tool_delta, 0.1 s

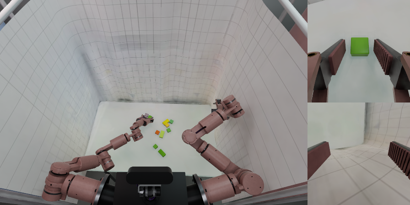R 388 1008 606, -2 83 55, 2 -55 83, 81. L -52 1317 729, 29 73 63, 91 0 -42, 45. Camera 1340, -1 83 55, 100 1 0

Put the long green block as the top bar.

R500500500500500500500 L508500491500500500501
